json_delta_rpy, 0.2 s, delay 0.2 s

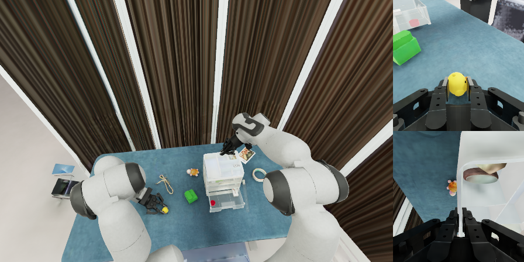R 591 -79 241, -7 62 -78, -99 -12 0, 5. L 339 285 29, -28 -78 -56, -92 38 -6, 25. Camera -70 67 1103, 70 1 -71, -1 -100 -2

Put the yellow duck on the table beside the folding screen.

{"right": {"grip": 0.00}, "left": {"position": {"x": -0.4, "y": -0.3, "z": -4.6}, "rotation": {"roll": -0.1, "pitch": 0.2, "yaw": 0.1}, "grip": 0.00}}
